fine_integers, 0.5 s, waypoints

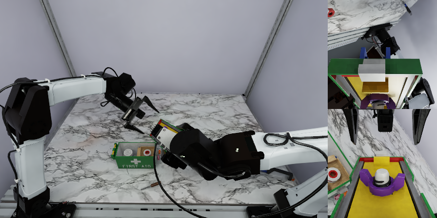R 162 -30 228, 78 43 -45, 62 -55 56, 84. L 263 52 208, -41 -82 -40, 60 -57 56, 95. Camera -175 -1 643, 76 0 -65, 1 -100 1
16224,-3039,22777,21631,14415,15903,8409,26284,5166,20837,20382,4671,-8722,9464

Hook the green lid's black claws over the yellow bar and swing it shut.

16717,-2036,26277,23742,13958,15583,4231,27252,9673,21337,21546,4223,-7487,9515
